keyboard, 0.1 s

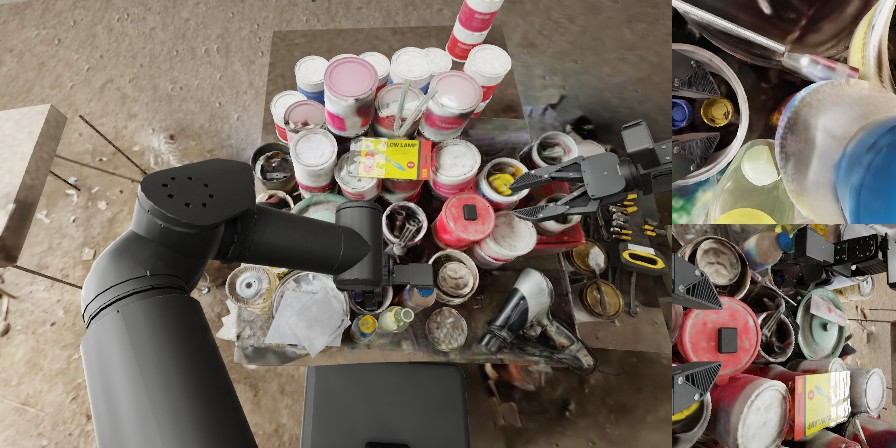R 357 557 262, -71 71 4, 5 0 100, 49. L 97 792 109, 17 98 -8, -5 -7 -100, 34. Camera 845, 1 94 35, 100 -1 0

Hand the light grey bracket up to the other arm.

L> r3 w2 x1
